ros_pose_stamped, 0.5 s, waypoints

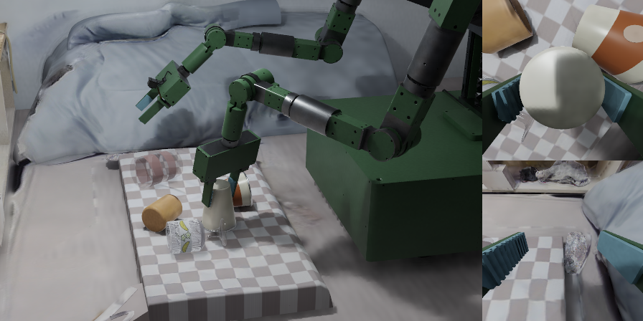R 677 -404 127, 73 -1 -69, 1 -100 3, 86. L 543 35 75, 14 -22 -97, -86 -52 0, 66. Base. Camera 812 1658 912, -18 -89 -41, -98 19 0
right_pose: {position: {x: 0.6770, y: -0.4043, z: 0.1267}, orientation: {x: 0.918, y: 0.009, z: 0.396, w: 0.010}}
right_gripper: {position: 0.0860}
left_pose: {position: {x: 0.5433, y: 0.0347, z: 0.0751}, orientation: {x: 0.863, y: -0.487, z: 0.115, w: 0.064}}
left_gripper: {position: 0.0659}
base: {forward: 0.0000, left: 0.0000, turn_left: 0.000}

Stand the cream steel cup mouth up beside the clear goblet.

right_pose: {position: {x: 0.6708, y: -0.3865, z: 0.1323}, orientation: {x: 0.919, y: 0.008, z: 0.395, w: 0.010}}
right_gripper: {position: 0.0441}
left_pose: {position: {x: 0.5427, y: 0.0396, z: 0.0990}, orientation: {x: 0.865, y: -0.486, z: 0.113, w: 0.061}}
left_gripper: {position: 0.0253}
base: {forward: -0.0004, left: -0.0004, turn_left: 0.000}
